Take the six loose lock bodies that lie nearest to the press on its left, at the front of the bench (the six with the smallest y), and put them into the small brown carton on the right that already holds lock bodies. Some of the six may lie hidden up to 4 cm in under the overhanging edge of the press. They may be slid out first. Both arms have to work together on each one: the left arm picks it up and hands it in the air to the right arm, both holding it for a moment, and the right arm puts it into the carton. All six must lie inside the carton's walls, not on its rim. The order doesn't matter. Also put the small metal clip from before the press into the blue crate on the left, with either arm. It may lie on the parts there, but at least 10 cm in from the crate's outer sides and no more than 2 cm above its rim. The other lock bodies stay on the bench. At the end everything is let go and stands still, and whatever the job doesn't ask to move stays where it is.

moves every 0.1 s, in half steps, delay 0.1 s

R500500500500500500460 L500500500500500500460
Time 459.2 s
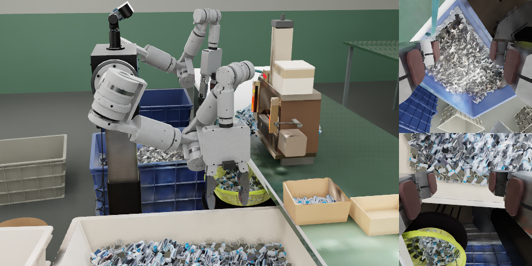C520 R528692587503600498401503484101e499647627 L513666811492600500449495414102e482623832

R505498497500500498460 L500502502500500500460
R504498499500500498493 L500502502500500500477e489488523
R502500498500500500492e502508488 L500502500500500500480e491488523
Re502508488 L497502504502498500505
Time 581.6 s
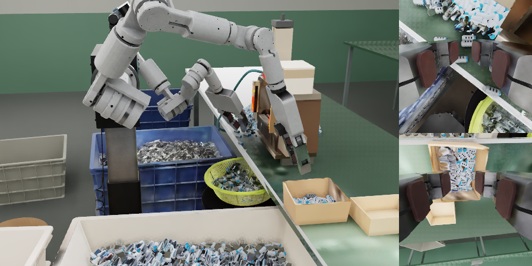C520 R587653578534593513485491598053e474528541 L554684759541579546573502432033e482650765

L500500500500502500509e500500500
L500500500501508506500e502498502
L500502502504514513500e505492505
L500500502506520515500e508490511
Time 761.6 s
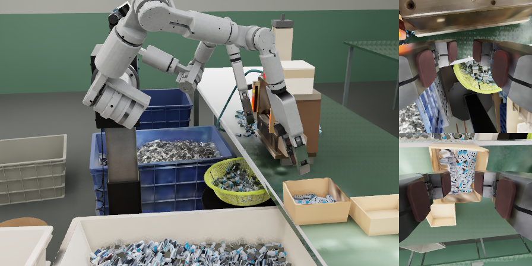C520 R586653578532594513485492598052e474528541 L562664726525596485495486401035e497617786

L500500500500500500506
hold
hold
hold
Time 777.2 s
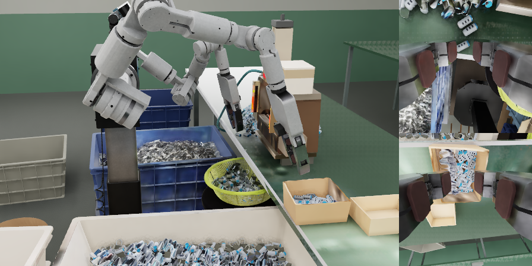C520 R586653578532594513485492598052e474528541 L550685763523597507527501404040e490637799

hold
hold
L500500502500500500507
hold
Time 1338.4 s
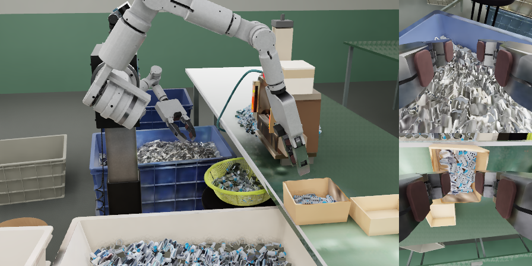C520 R586653578533594513484491598053e474518568 L488724828551557435422500438053e395677830

hold
L500500500500500500506
hold
hold
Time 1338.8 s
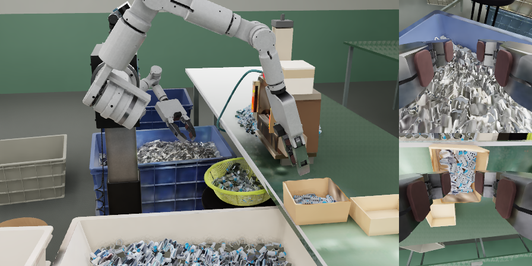C520 R586653578533594513484491598052e474518568 L488724828551557435422500438053e395677830

hold
L500500500500500500507
hold
hold
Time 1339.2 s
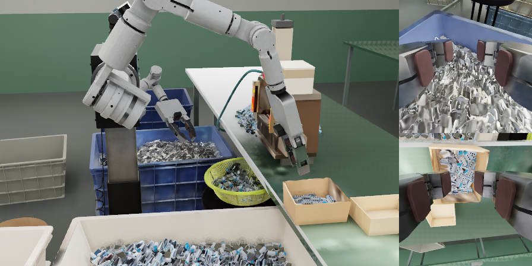C520 R586653578533594513484491598052e474518568 L488724828551557435422500438055e395677830

hold
hold
L500500500500500500505
hold
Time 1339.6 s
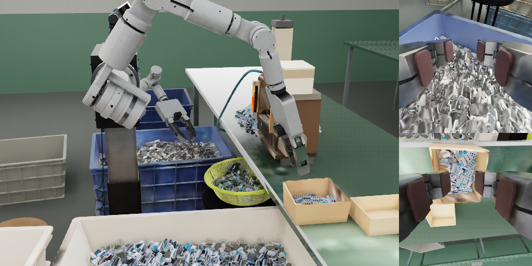C520 R586653578533594513484491598053e474518568 L488724828551557435422500438055e395677830

hold
hold
L500500500500500500505
hold
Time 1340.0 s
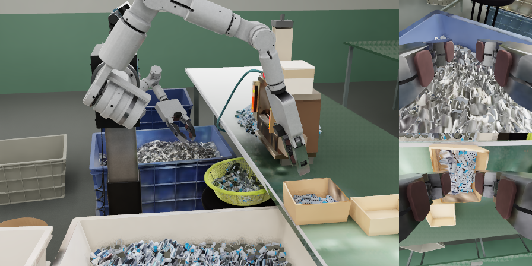C520 R586653578533594513484491598052e474518568 L488724828551557435422500438054e395677830

hold
hold
hold
L500500500500500500505
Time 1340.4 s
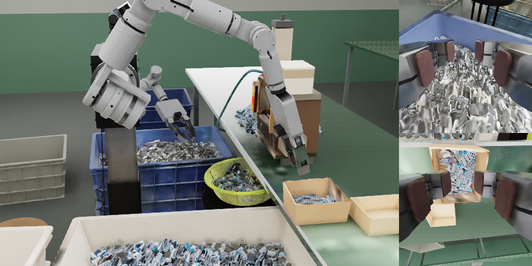C520 R586653578533594513484491598052e474518568 L488724828551557435422500438052e395677830

hold
hold
hold
L500500500500500500506
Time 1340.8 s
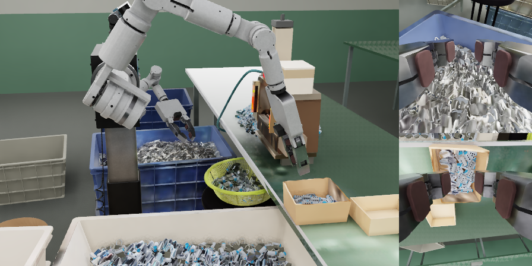C520 R586653578533594513484491598053e474518568 L488724828551557435422500438050e395677830

hold
hold
hold
hold
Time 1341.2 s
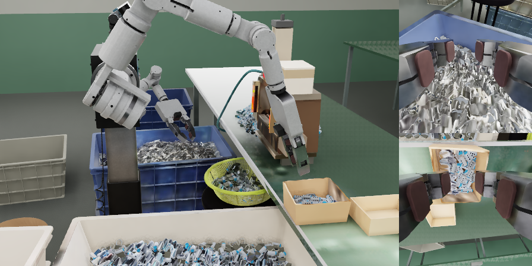C520 R586653578533594513484491598052e474518568 L488724828551557435422500438050e395677830

L500500500500500500506
hold
hold
hold
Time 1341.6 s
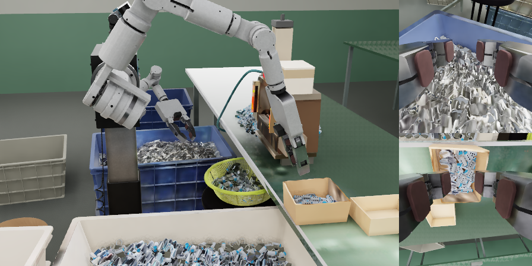C520 R586653578533594513484491598051e474518568 L488724828551557435422500438051e395677830

hold
L500500500500500500505
hold
hold
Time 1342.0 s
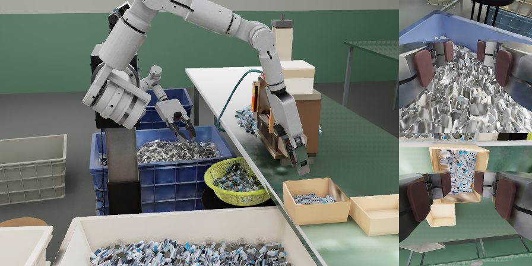C520 R586653578533594513484491598052e474518568 L488724828551557435422500438054e395677830

hold
L500500500500500500505
hold
hold
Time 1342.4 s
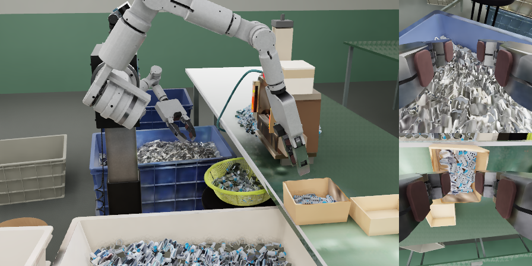C520 R586653578533594513484491598053e474518568 L488724828551557435422500438055e395677830

hold
hold
L500502500500500500506
hold
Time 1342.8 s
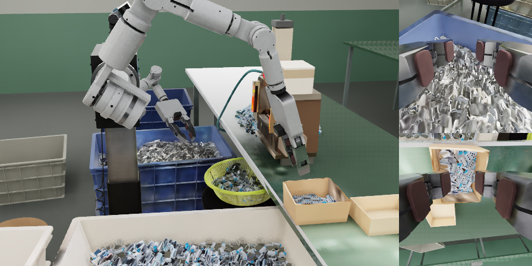C520 R586653578533594513484491598052e474518568 L488724828551557435422500438054e395677830

hold
hold
hold
L500500500500500500506
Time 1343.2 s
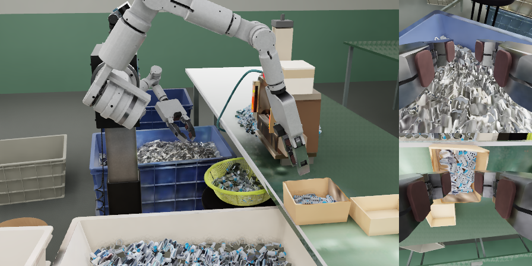C520 R586653578533594513484491598052e474518568 L488724828551557435422500438052e395677830

hold
hold
hold
hold
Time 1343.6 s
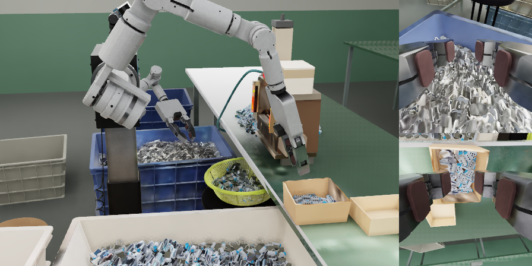C520 R586653578533594513484491598053e474518568 L488724828551557435422500438050e395677830

L500500500500500500505
hold
hold
hold
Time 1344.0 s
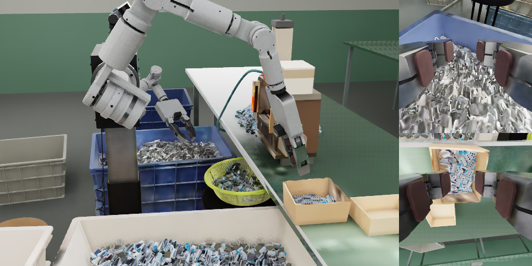C520 R586653578533594513484491598053e474518568 L488724828551557435422500438052e395677830

hold
L500500500500500500506
hold
hold
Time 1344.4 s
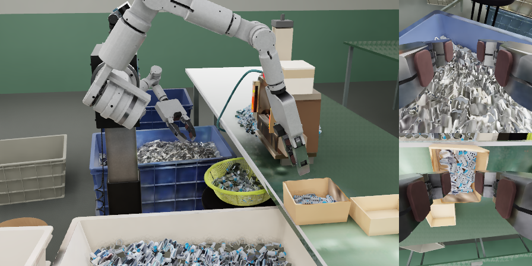C520 R586653578533594513484491598051e474518568 L488724828551557435422500438055e395677830

hold
hold
L500500500500500500505
hold
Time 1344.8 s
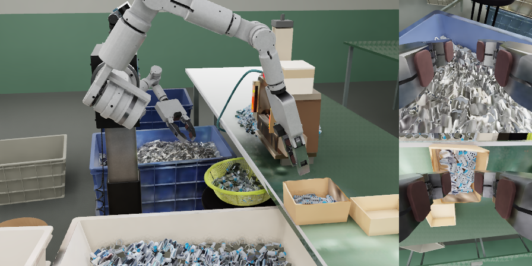C520 R586653578533594513484491598052e474518568 L488724828551557435422500438055e395677830

hold
hold
hold
L500500500500500500505
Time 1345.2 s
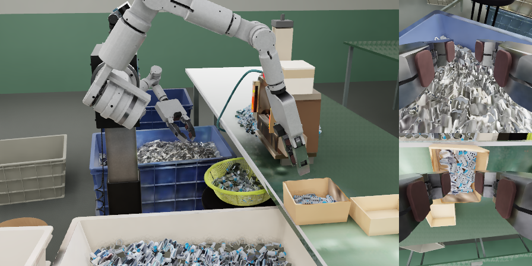C520 R586653578533594513484491598053e474518568 L488724828551557435422500438052e395677830

hold
hold
hold
hold
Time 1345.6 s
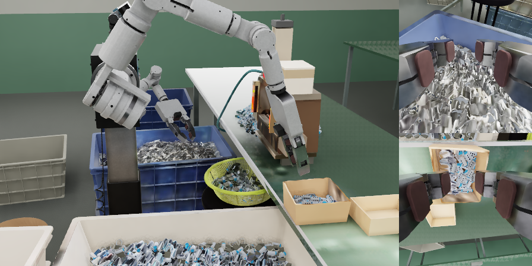C520 R586653578533594513484491598052e474518568 L488724828551557435422500438049e395677830

L500500500500500500506
hold
hold
hold
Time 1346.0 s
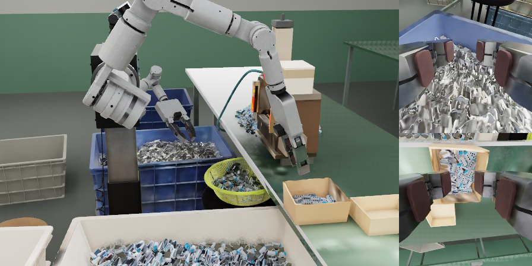C520 R586653578533594513484491598051e474518568 L488724828551557435422500438051e395677830

L500500500500500500505
L506496487498502502505e508502499
L523488451490506503500e529508494
L544472403481514505500e556512488
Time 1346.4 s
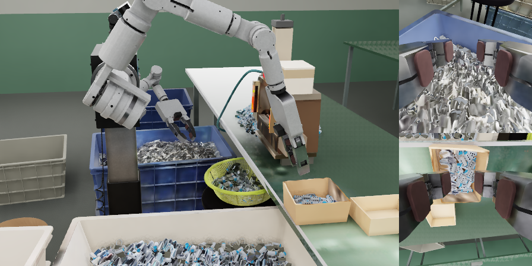C520 R586653578533594513484491598052e474518568 L489724826550556434421498439053e398677830

L559452361475522508500e583514482
L565432332474528510505e609512475
L563412319476536513500e630504470
L549394315482544514500e648488469
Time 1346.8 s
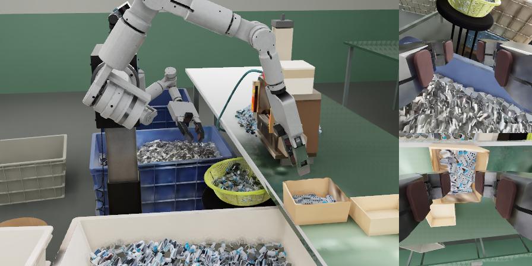C520 R586653578533594513484491598053e474518568 L500712795532546417413480455055e416679826

L536380319492548513500e659474463
L516380337504550513500e662456457
L500386363517548509506e658438456
L490396391526544504500e646424455
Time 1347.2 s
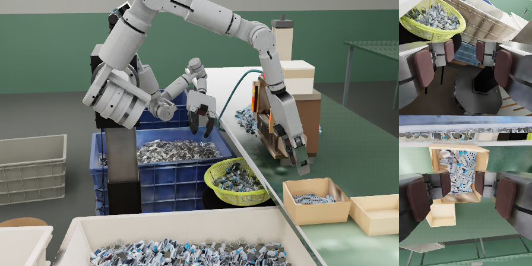C520 R586653578533594513484491598052e474518568 L505689759496546411406467488054e448673818

L487412421530538500500e630416456
L487430448533530499500e607416461
L490444468531524494500e586422466
L494462483525516494505e558440474
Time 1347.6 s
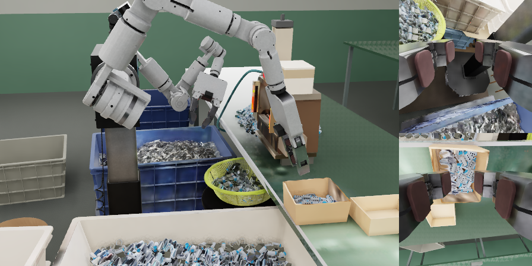C520 R586653578533594513484491598052e474518568 L501672744473564428406466504052e473657810

L499476492517508494500e533462485
L499490496507502497500e513486494
hold
L500500500500500500506
